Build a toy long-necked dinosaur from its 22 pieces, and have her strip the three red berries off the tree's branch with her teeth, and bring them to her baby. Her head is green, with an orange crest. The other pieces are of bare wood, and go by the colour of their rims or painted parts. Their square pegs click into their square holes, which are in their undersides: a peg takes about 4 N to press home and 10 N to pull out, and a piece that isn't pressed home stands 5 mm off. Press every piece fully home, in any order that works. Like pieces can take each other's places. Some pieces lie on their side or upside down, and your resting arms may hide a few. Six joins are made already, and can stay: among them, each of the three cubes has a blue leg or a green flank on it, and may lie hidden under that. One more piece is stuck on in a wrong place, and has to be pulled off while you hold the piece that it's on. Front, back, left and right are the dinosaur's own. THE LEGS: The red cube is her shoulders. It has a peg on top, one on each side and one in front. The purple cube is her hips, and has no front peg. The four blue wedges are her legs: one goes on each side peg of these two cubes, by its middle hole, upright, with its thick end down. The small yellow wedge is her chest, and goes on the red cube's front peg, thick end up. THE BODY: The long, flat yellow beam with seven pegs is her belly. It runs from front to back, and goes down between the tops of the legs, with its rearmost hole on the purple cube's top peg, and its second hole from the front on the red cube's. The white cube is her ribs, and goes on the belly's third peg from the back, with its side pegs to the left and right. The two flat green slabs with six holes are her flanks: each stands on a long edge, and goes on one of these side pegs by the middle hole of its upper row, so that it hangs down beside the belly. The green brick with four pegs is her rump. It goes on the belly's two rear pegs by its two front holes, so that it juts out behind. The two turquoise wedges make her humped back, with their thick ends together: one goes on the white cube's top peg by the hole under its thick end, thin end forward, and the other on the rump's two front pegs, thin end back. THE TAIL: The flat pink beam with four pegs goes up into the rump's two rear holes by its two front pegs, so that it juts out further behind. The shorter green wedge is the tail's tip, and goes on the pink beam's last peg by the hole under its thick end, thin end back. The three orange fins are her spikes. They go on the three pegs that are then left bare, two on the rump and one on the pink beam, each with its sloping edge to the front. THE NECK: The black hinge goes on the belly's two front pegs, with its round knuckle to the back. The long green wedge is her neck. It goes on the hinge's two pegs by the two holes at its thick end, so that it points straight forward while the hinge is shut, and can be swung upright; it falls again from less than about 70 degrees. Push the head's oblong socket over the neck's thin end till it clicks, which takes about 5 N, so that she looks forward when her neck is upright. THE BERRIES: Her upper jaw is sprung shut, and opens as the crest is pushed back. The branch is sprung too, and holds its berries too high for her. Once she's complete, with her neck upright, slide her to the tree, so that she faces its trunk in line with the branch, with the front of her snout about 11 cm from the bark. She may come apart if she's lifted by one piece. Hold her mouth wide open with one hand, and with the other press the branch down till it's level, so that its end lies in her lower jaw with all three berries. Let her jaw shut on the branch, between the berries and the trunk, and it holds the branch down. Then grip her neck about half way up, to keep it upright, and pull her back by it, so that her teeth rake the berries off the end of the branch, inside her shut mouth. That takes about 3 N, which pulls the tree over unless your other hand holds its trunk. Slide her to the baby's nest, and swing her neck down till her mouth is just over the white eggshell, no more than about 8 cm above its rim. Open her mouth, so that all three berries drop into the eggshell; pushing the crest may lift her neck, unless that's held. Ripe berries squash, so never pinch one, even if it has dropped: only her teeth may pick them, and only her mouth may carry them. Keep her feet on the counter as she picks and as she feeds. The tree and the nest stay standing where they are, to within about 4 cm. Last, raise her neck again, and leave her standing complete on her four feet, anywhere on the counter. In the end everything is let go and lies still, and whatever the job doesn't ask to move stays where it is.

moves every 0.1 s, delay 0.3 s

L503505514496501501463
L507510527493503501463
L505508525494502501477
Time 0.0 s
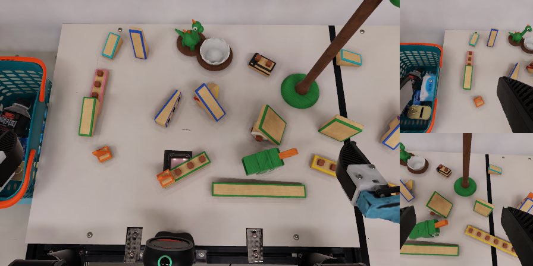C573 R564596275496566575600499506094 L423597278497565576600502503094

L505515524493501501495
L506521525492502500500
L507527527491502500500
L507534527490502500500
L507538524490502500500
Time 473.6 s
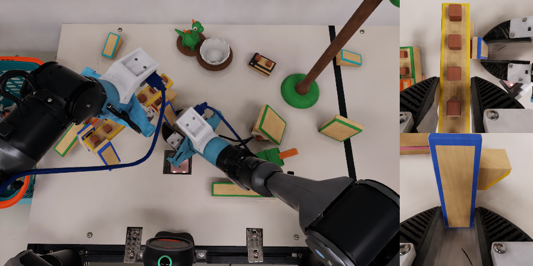C573 R481669309436553555565500576031 L467644307508595531574515434031

L502494506503502500490
L501492506503501500490
L501491505503501500490
L500492504
L501492504
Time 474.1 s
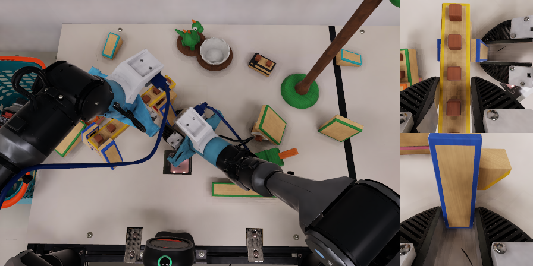C573 R481669309436553555565500576031 L468646307508595530573515433031

L501492504
L500492504
L500491504
L500492504
L500492504
L500492504
L500492504
L500492504
L501492504
L500493503
L500496501
L499498500
L499498500
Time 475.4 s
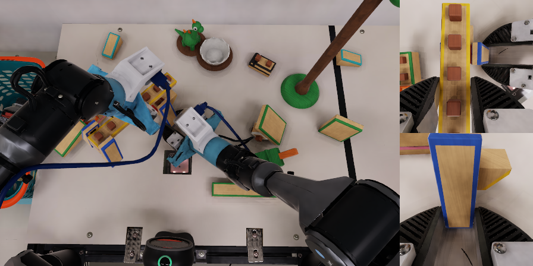C573 R481669309436553555565500576031 L468645308508594532572517433031

L499498500
L499498500
L499498500
L499498500
L499498500
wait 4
L499501499
L499502499
L499503499
L499505499
L499506499
L499507499
L499507500
L500507501
L500507501
L500507501
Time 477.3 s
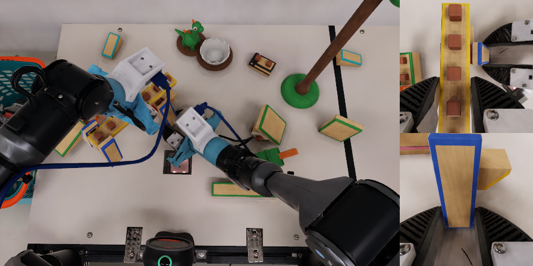C573 R481669309436553555565500576031 L468646308507595532572517433031

L500507501
L500508501
L500507501
L500506501
L500505500
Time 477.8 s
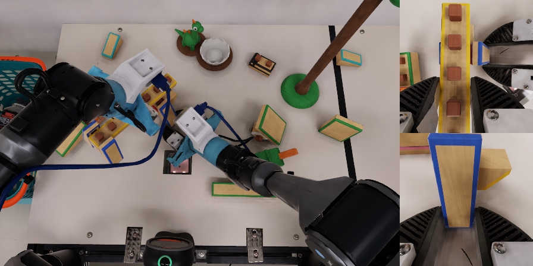C573 R481669309436553555565500576031 L468647308508594532572517433031

L500505500
L500504500
L500504501
L500504501
L500504501
L500504501
L500504500
L500504500
L500503500
L500502500
L500502500
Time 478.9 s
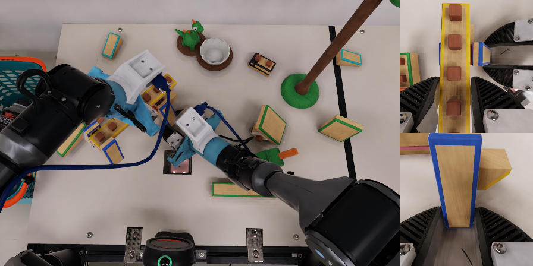C573 R481669309436553555565500576031 L468648309508594532572517433031

L500502500
L500502500
L500502500
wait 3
L501502500
L501503500
L501503500
L501504499
L501504499
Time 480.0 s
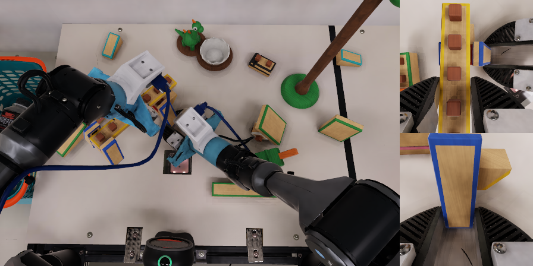C573 R481669309436553555565500576031 L468648309508594532572517433031

L501504499
L501503499499501500490
L501503500
L502502499
L502501499
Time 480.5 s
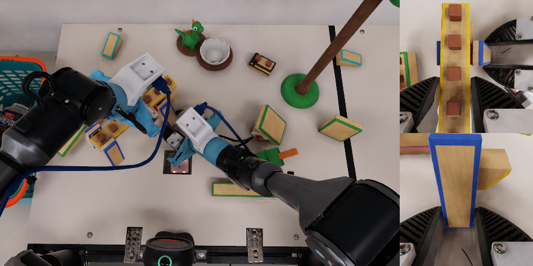C573 R481669309436553555565500576031 L468650308508594532572517433031

L502500499
L503500498
L503500498
L504501497
L504501497499500498490
L503501498
L503500498498500497490
L502500498497500497490
L502500498497500497490
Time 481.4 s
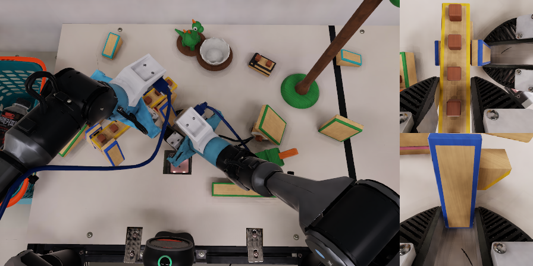C573 R481669309436553555565500576031 L468651308508595531572516432031

L502500499497500497490
L502500499497500497490
L502500499497500497490
L502499499497500497490
L502498499497500497490
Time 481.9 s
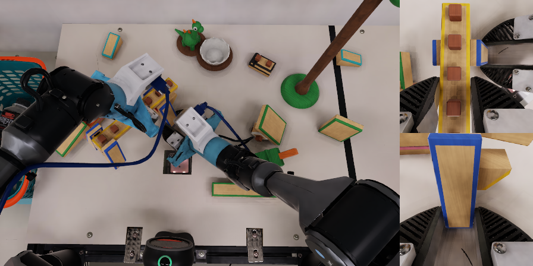C573 R481669309436553555565500576031 L468651308511595529572512432031

L502498499497500497490
L502498498496500497490
L502498498496500497490
L502498497496501497490
L502500498497501497490
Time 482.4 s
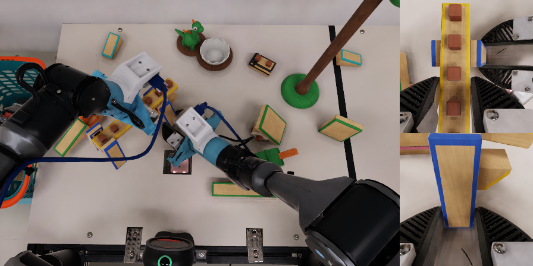C573 R481669309436553555565500576031 L469652308514595526573508432031

L501501498
L501502498
L501503498
L501503498
L501502498
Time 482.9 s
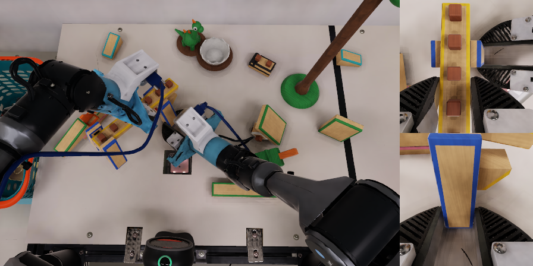C573 R481669309436553556565500576031 L469652308517596524572504431031

L502501498
L502500498
L502500499
L502500499
L502500499
L502500499
L502500499
L502500499
L502500499
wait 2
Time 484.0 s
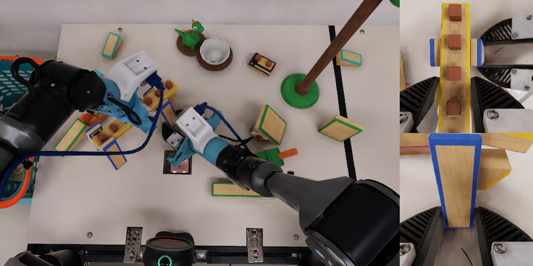C573 R481669309436553556565500576031 L468653308517596523572504431031

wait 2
L501502499
L501504499
L501505499
L500507500
L500508499
L499508499499500501490
L499508498
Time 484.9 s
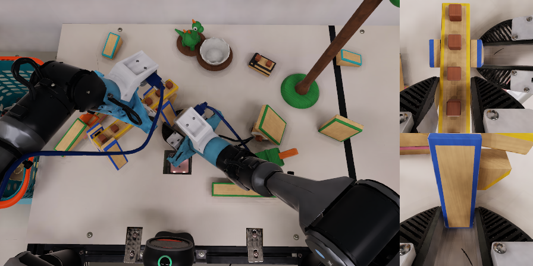C573 R481669309436553555565500576031 L469654308518596523573503432031

L499508497
L498506497
L498504497
L498503496
L497503495
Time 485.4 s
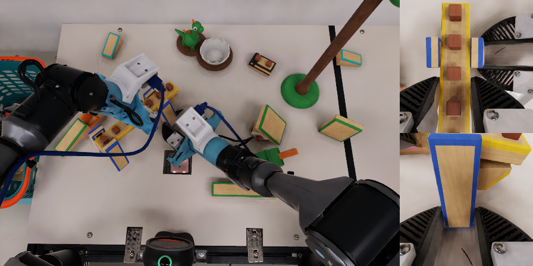C573 R481669309436553555565500576031 L469656308518596523573503432031

L496502495
L495502494
L494502493
L494502493
L494502493
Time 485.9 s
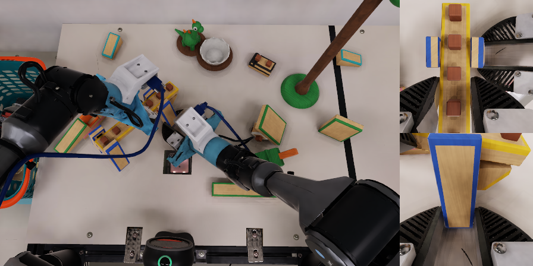C573 R481669309436553555565500576031 L469656308518595524573503432031

L494502493
L494502493
L495502494
L496502495
L496501495
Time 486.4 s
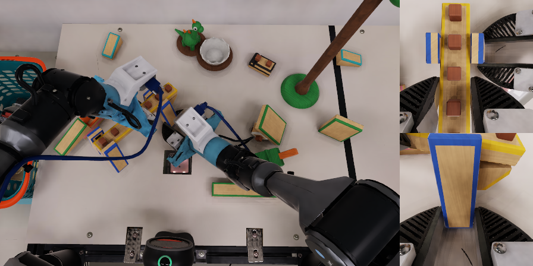C573 R481669309436553555565500576031 L468656307518595524573503432031

L496503495502500499490
L496504495504500496490
L497505496506500495490
L497505496507501494490
L498506497507501494490
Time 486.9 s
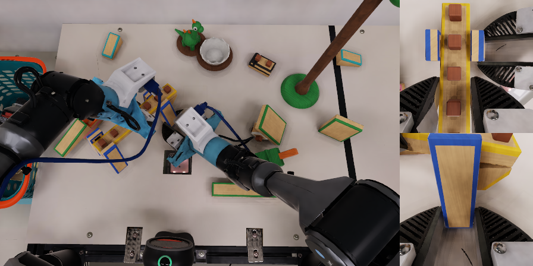C573 R481669309436553555565500576031 L467657307520595526574503432031

L498506497507501493490
L498504497505501496490
L499502497503501498490
L499501497
L499500497
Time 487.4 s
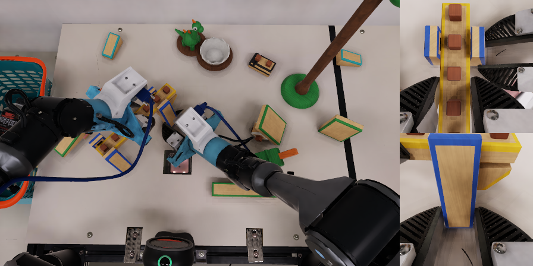C573 R481669309436553555565500576031 L468659307529589535574503432031

L499500497
L498500497
L499500497
L499500497
L499500497
L499500497
L499500497
L499500497
L499501497
L499501497
L499501498
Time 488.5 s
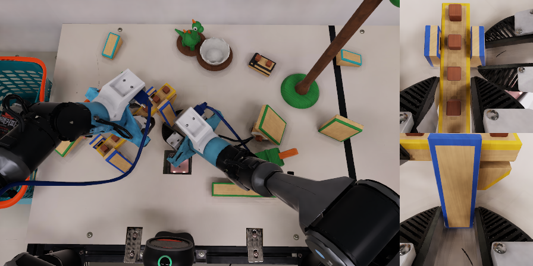C573 R481669308435553555565500576031 L467659307529589536574503433031

L500501498
L500501498
L500501498
L500501498
L500501498
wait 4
L499507498499500501490
L499513497
L498520491495500502490
L497527484491501503490
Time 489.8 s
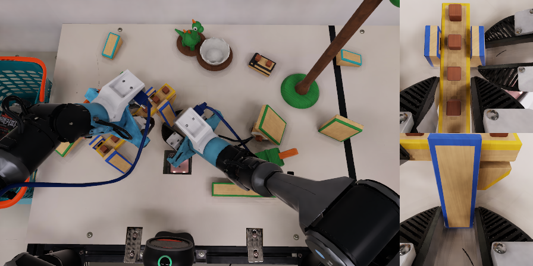C573 R481669308435553555565499576031 L467659307529588537574504433031

L496531479487501504490
L495536475485502504490
L494539473484502505490
L493542470483502505490
L493540470483502505490
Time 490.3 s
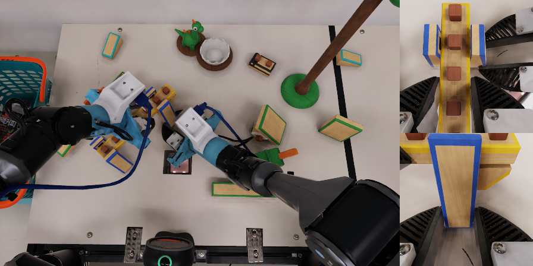C573 R481669308435553555565500576031 L467660307529588537574504433031

L494538471484502505490
L494537471484502505490
L494538471484502505490
L494538471484502505490
L494538471484502505490
L496521484491501503490
L499505497498500501490
L500499499499499500490
L500492501500499500490
L500494501
L500495501
L501495501
L501495501
